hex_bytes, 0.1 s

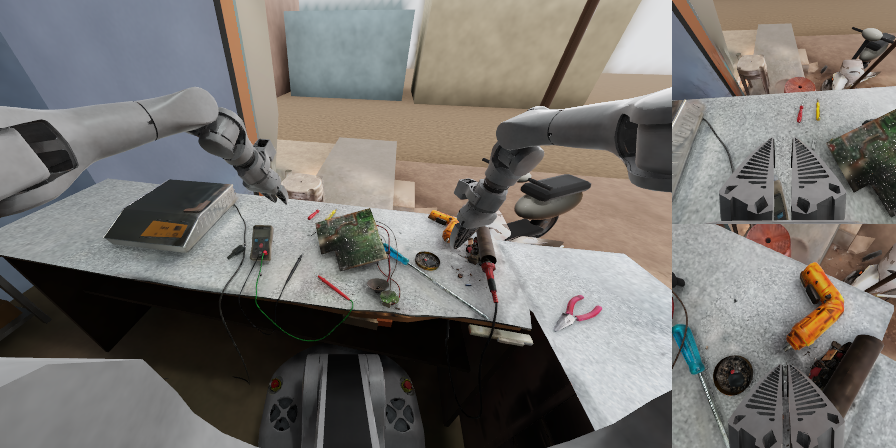R 398 529 616, -5 98 18, 96 0 28, 7. L -186 424 717, 15 82 56, 96 0 -26, 31. Base. Camera 573, 0 59 81, 100 -1 0

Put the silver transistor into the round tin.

80C71D7BC7E381486CFAE800800800800800800BAB800800800
